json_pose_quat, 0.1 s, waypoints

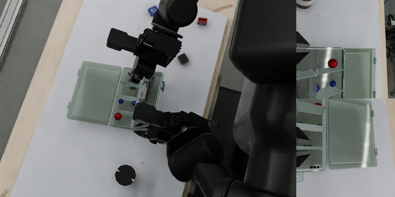R 305 -63 87, 30 28 -91, 8 -96 -26, 13. L 241 85 75, 61 14 -78, 9 -99 -11, 1. Camera 176 216 1103, 7 -22 -97, -96 -29 0
{"right": {"position": [0.305, -0.063, 0.087], "rotation": [0.138, -0.978, -0.020, -0.155], "gripper": 0.013}, "left": {"position": [0.241, 0.085, 0.075], "rotation": [0.065, -0.943, -0.024, -0.326], "gripper": 0.001}}

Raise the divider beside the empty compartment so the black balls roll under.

{"right": {"rotation": [0.139, -0.977, -0.023, -0.159], "gripper": 0.014}, "left": {"position": [0.240, 0.093, 0.060], "rotation": [0.040, -0.949, -0.031, -0.311], "gripper": 0.000}}
